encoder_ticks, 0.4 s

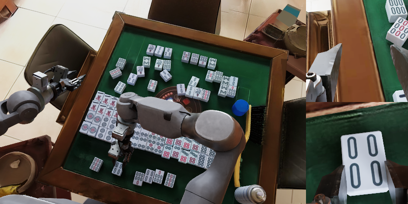R joints 35 79 -92 88 38 27 -71, 240 40 -4, -63 4 -78, 7 100 -1, 34. L joints -21 -8 66 -121 -96 18 -29, 549 300 131, 81 -14 -57, -17 -99 0, 44. Camera 148 -132 992, 38 10 -92, 26 -96 0
2444,2945,1002,3046,2484,2359,1240,34,1805,1961,2796,670,957,2255,1714,44

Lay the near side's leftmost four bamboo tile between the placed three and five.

2461,2927,1032,3066,2501,2344,1211,22,1805,1961,2796,670,957,2255,1714,45
